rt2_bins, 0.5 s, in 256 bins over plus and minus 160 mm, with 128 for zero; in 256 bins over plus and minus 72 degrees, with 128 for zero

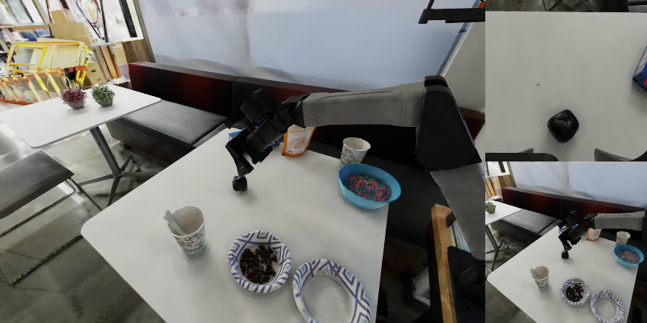R 566 -13 110, 64 -1 -77, -2 -100 0, 74. Camera 302 403 509, 45 -66 -60, -84 -55 -3

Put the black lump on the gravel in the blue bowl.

0 153 133 93 128 119 71 0
